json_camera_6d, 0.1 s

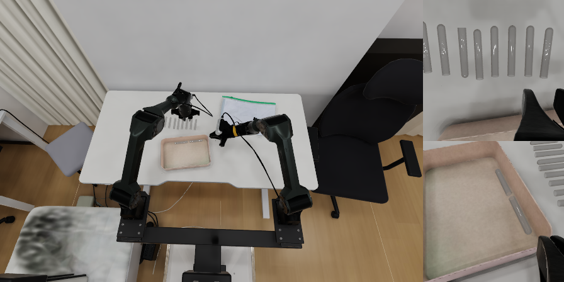R 3 -28 1166, -82 15 55, 17 -86 49, 4. L -131 -120 1195, 0 36 93, 100 4 -2, 20. Camera 1106, -1 -47 -88
{"right": {"position": [0.003, -0.028, 1.166], "rotation": [-0.544, -0.492, -0.680, 0.166, -0.857, 0.488], "gripper": 0.004}, "left": {"position": [-0.131, -0.120, 1.195], "rotation": [0.048, -0.933, 0.356, 0.999, 0.044, -0.019], "gripper": 0.020}}

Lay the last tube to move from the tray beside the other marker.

{"right": {"position": [0.002, -0.043, 1.152], "rotation": [-0.508, -0.483, -0.714, 0.164, -0.867, 0.470], "gripper": 0.003}, "left": {"position": [-0.130, -0.120, 1.190], "rotation": [0.055, -0.930, 0.364, 0.998, 0.051, -0.022], "gripper": 0.019}}
